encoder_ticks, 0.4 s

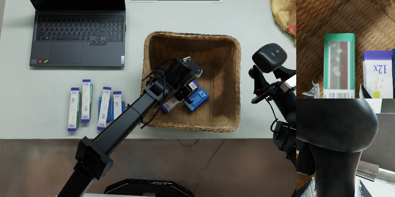R joints -16 111 54 75 -48 13, 496 -295 224, 81 57 17, 58 -82 0, 46. L joints -40 148 136 -48 0 11, 486 -74 42, 38 -33 -86, -73 -68 -7, 45. Camera 214 24 914, 23 1 -97, 6 -100 0
1868,3311,2665,2899,1498,2192,46,1598,3727,3590,1507,2050,2173,45

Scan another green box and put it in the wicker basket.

1868,3311,2665,2899,1498,2192,1,1587,3712,3656,1428,2029,2156,45
